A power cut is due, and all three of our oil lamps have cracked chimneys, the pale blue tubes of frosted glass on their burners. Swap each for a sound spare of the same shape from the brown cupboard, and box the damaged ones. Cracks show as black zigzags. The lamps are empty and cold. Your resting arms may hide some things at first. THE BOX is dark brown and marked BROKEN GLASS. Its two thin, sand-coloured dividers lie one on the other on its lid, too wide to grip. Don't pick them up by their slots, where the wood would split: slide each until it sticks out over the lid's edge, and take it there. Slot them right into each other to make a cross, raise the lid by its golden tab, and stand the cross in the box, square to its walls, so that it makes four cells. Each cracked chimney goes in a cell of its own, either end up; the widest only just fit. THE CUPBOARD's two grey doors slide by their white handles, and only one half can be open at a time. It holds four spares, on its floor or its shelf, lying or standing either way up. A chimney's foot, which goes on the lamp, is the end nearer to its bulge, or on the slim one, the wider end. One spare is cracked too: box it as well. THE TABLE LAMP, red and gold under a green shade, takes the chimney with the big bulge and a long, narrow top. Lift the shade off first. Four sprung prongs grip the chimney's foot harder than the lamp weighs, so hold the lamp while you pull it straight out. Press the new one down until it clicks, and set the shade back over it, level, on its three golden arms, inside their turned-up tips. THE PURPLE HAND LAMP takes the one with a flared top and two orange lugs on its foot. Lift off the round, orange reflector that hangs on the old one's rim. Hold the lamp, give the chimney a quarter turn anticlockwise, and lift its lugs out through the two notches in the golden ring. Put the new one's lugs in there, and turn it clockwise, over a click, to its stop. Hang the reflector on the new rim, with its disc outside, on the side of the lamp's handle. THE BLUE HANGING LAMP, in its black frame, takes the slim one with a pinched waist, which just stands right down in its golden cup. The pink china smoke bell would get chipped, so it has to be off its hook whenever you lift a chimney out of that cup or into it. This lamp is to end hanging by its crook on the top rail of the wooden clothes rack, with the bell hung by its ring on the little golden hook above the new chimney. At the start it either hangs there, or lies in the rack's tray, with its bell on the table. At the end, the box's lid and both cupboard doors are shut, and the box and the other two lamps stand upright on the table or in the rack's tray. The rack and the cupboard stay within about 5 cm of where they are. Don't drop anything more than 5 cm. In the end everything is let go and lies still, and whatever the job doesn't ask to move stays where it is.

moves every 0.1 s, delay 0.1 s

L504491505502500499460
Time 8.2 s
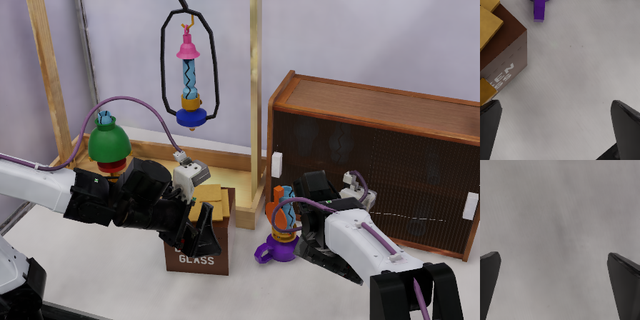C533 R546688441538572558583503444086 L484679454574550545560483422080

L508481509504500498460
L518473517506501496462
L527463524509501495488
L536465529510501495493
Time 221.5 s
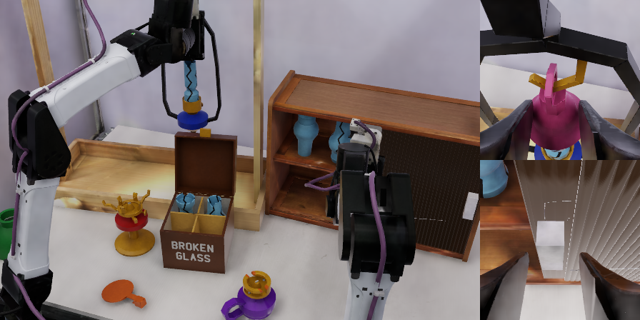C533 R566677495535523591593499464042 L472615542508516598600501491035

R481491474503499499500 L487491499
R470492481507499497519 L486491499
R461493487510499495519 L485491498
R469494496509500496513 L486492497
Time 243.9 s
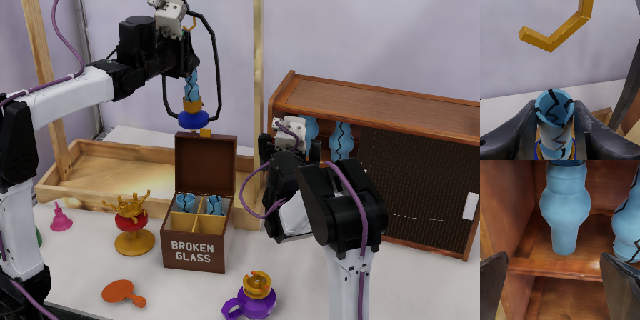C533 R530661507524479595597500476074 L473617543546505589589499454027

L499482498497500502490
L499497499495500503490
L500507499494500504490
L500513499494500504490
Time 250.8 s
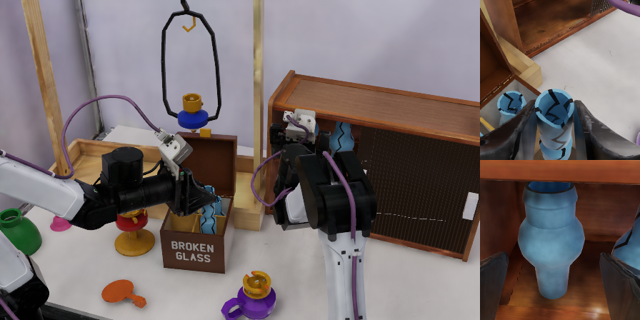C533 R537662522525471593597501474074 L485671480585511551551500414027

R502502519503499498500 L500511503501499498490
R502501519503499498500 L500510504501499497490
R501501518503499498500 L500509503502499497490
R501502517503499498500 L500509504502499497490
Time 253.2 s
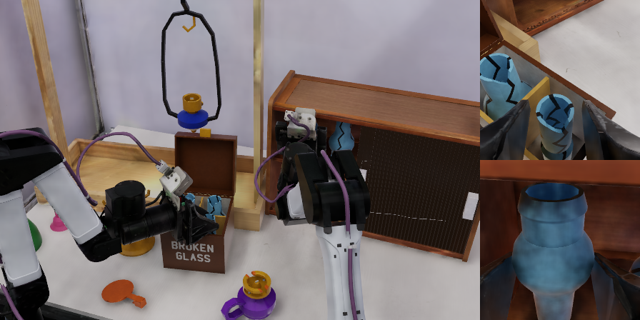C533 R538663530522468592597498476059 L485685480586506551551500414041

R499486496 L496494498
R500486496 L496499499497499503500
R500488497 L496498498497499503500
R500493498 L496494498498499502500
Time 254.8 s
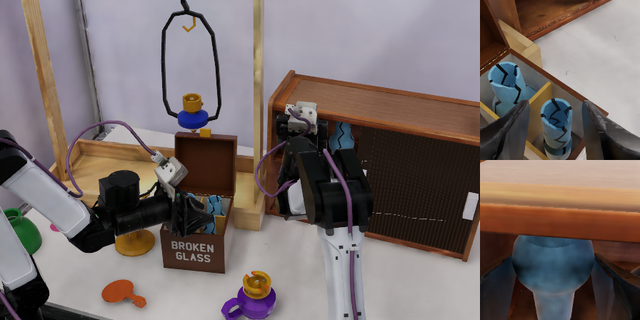C533 R538659529523466591597499475059 L483681479585509551552500414041

R500503500
R500503500
R500503500
R500503500
R500503500
R500503500
R500503500
R500503500
R500503500
R500503500
R499503500
R500503500
R500503500
R500502501
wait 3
R498501497 L498495495500498499509
R497501493 L495491490500497499509
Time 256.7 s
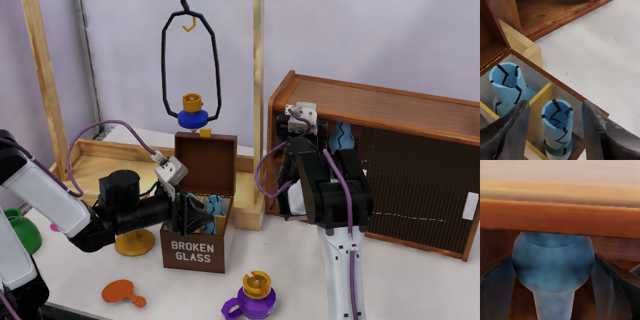C533 R539659529523467592597499475059 L483680480585508552552499415046

R496501489 L493484484499495497506
R494498486500500501490 L490484479498494498500
R492490484 L489487477495491499500
R491486482 L489492478493488501500
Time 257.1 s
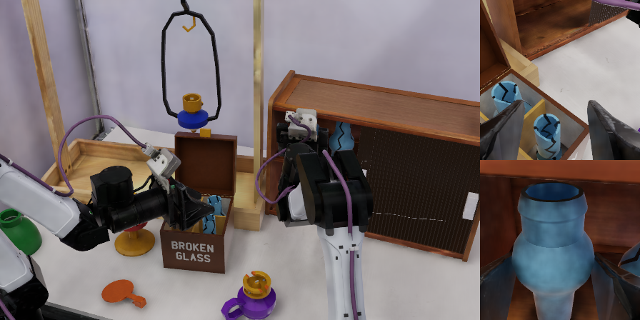C533 R539663527523469592597498475059 L482669474584499554554496416049

R490485481 L493495482492487502500
R489486480 L497494488492486503500
R489487481 L498500497494488504500
R487487481 L496506502496491505500
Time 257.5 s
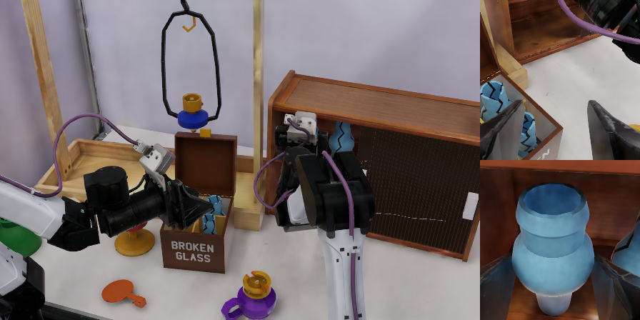C533 R538663522524469592597499475059 L483662468579499561561490421049

R487488481 L494513504497494506500
R486487481 L495514502498496506500
R486487480 L497511500498498504500
R486487481 L498508499499499503500
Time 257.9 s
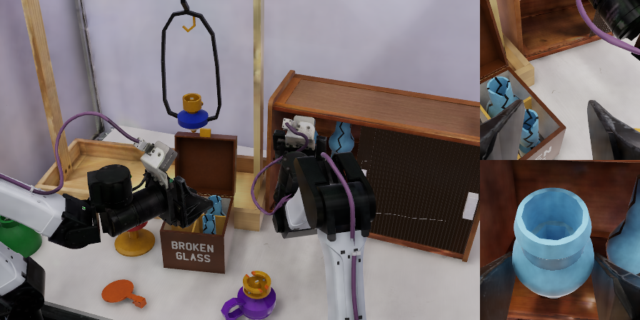C533 R535663517524470592597499475059 L481664469576502565565490425049

R488488479 L499507498499500503500
R490488478 L500505498
R491487476 L500504498
R490485474
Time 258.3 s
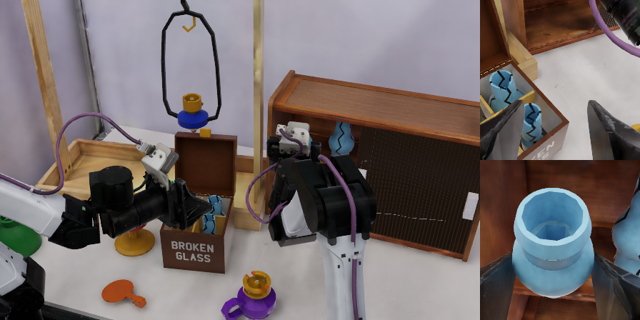C533 R532664511523471593597498476059 L481666469575505565566491425049

R490483475502501502490
R491483477501501503490
R491485481497502508490
R492492484492502512490
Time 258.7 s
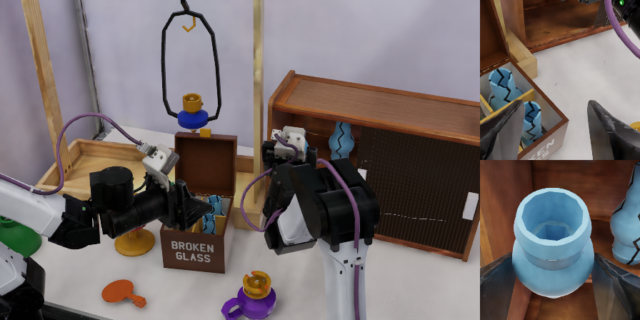C533 R530660505524470592597501475059 L481666469576505565565492425049

R490501488486502516490
R488509489482501518490
R485515492479500520490
R483517494478500521490
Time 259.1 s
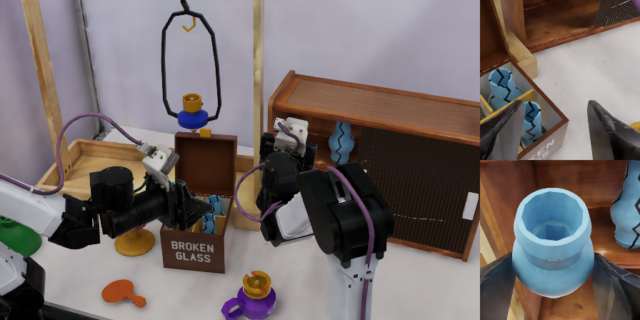C533 R526661501529489595595515473059 L481666469576505565565491425049

R481513495479500521490
R481512494479500522490
R481512491479500522490
R482512489478500522490
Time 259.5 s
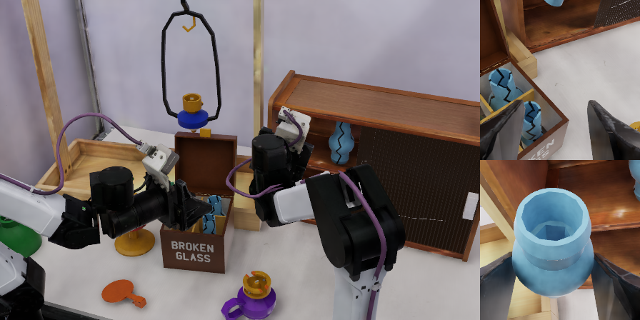C533 R521664501529512595591528469059 L481666469576505565565491425049

R484511487478501522490
R484509486479500522490
R484508484479500522490
R484508482479501522490
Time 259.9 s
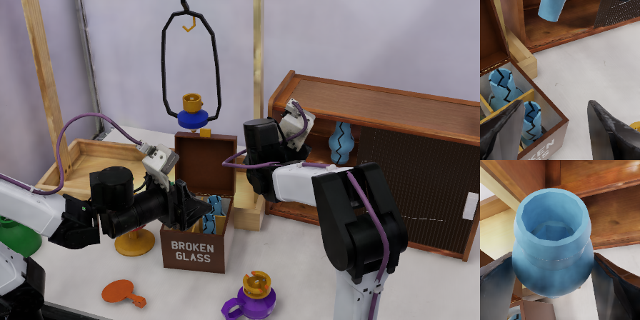C533 R516666498524534591584540463059 L481666469576505565565491425049

R485508482478501523490
R486508482478502522490
R486512482477502522490
R488517482476502521490
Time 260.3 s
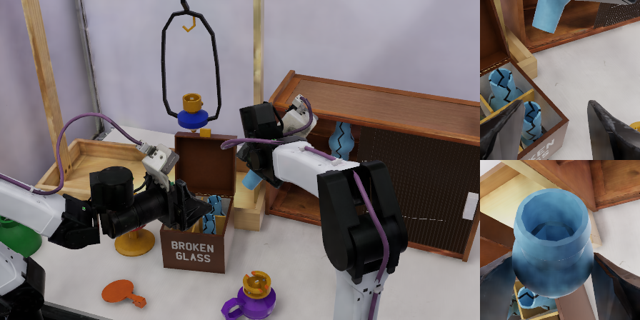C533 R511664495515550585575550457059 L481666469576505565565491425049

R488522483475502521490
R487522483475501521490
R485518484476501521490
R484514484477500522490
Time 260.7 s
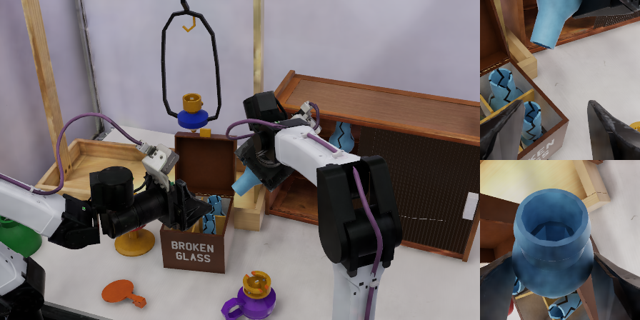C533 R507669491502570572563555445059 L481666469576505565565491425049

R483512485477500522490
R482511485477499522490
R482511485477499522490
R482511484477499522490
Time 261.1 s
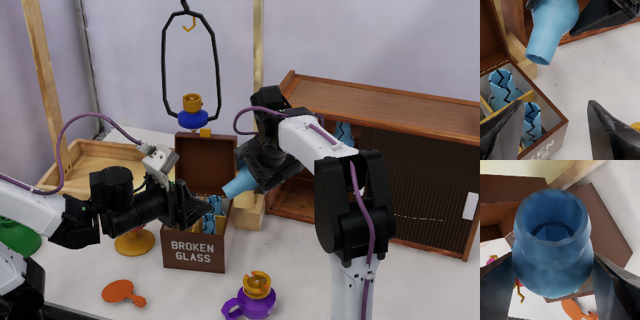C533 R503671489486580558552556435059 L481665469576504565565491425049

R486508486482499517490
R487506486483500515490
R488504487485500513490
R489503488485500513490
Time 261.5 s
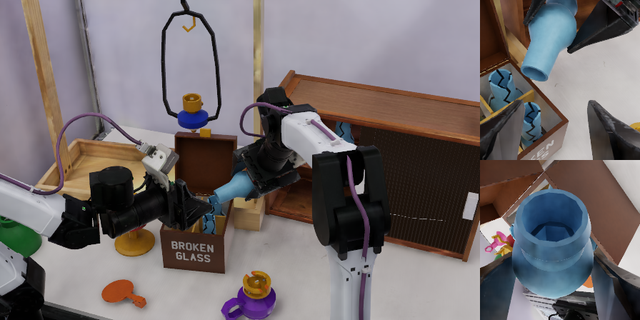C533 R500673486476584549545554429059 L481665469576504565565491425049

R493503491487500511490
R494503490487501510490
R493502489486501510490
R492502488486501511490
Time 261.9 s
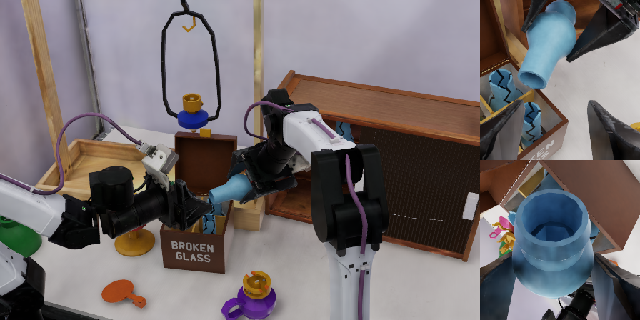C533 R497673485467585541539551424059 L481665469576504565565491425049

R494501490488501509490
R497502492490501506490
R498501494492501504490
R499501495494500502490
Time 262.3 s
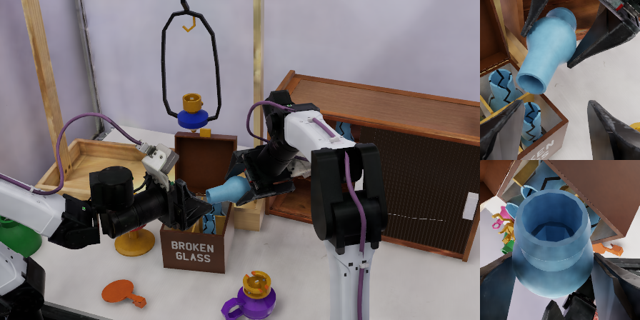C533 R496674484463585537536550421059 L481665469576504565565491425049

R499500496494500502490
R500500496495500502490
R500500496495500501490
R501502496496500501490
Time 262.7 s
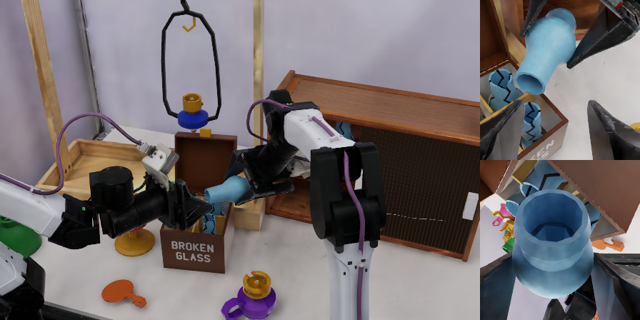C533 R496673483462586534536547420059 L481665469576504565565491425049

R500501497
hold
hold
hold
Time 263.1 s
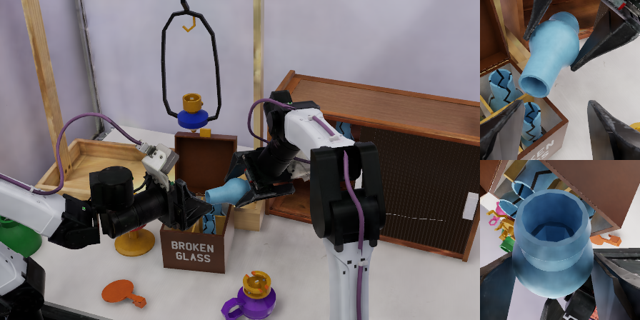C533 R496674482462587532536546418059 L481665469576504565565491425049

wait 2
R501499499500500506490 L500501502497501497500
R502498498499500512490 L500501503494503493500
R503497496497499519490 L501501504490505489500
R503497492496499524490 L502499504488507485500
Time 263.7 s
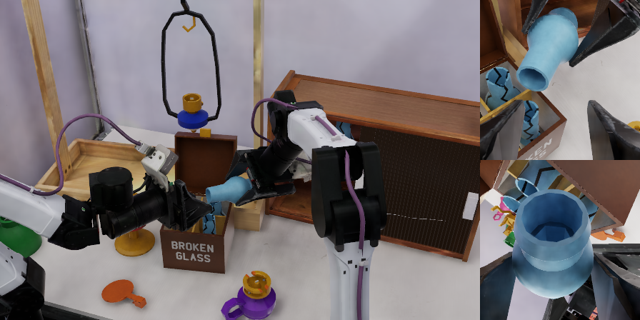C533 R498673483453583530530547417059 L480667470577504564564485425049

R499494489496497525490 L504497502487508484500
R496491488497497526490 L505496499487509484500
R493488490500496519490 L506496497491508488500
R492489492502497513490 L506497496494506492500
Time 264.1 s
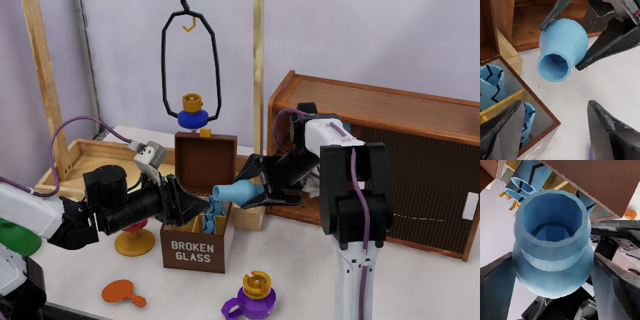C533 R500674482438574526520547414059 L480667471580501560557469424049

R492489493503497508490 L505498496497504496500
R493492493502498505490 L504500498498503498500
R495494492501498504490 L503501499
R496495492501498503490 L502501500
